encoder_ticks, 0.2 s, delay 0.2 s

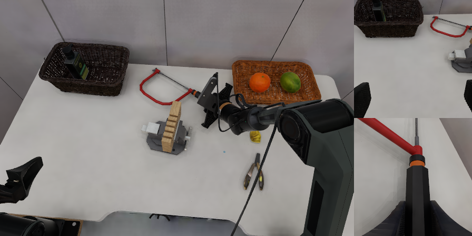R joints 20 126 -59 -7 -27 -43, 469 -106 31, 71 36 -60, 70 -44 57, 24. L joints -6 12 -38 -1 66 -4, 116 290 300, 81 -11 -58, -9 -99 7, 99. Camera -1 -30 699, 50 4 -86, 8 -100 0
2276,3480,1377,1969,1740,1559,24,1975,2188,1616,2036,2802,2008,99

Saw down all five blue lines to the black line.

2275,3484,1373,1965,1735,1557,0,2024,2037,1721,2008,2787,2061,100
